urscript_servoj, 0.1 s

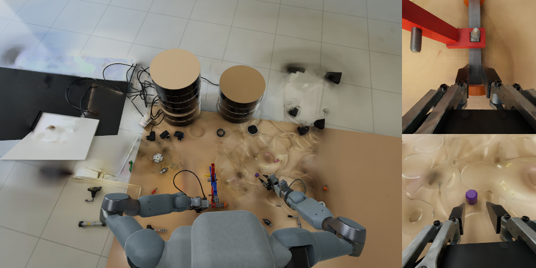R joints -57 31 -31 70 50 14 -10, 378 -354 41, 60 37 -71, 53 -85 0, 35. L joints 24 -52 78 -87 -27 16 9, 222 13 17, 0 -51 -86, -100 0 0, 18. Camera 66 52 1517, 40 -2 -92, -5 -100 0
servoj([-0.9917, 0.5388, -0.5402, 1.2220, 0.8764, 0.2399, -0.1780]) # right
rq_move(167) # right
servoj([0.4192, -0.9056, 1.3541, -1.5172, -0.4663, 0.2753, 0.1552]) # left
rq_move(210) # left

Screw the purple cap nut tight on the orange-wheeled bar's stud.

servoj([-1.0034, 0.5800, -0.5287, 1.2344, 0.9061, 0.2149, -0.1034]) # right
rq_move(170) # right
rq_move(255) # left
